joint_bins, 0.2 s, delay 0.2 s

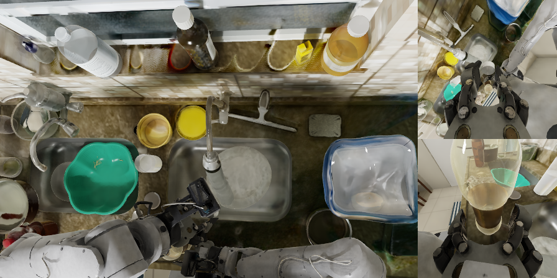R joints 2 -58 -47 -124 -22 22 -26, 226 99 76, 17 97 -20, 98 -17 0, 98. L joints -34 -67 -22 -91 -21 22 -84, 364 -54 439, 23 -50 -84, -83 -55 10, 27. Camera 450 -194 1290, 9 16 -98, 3 -99 -16

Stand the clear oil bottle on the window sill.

128 127 128 129 128 128 128 123 128 128 128 128 128 128 128 37
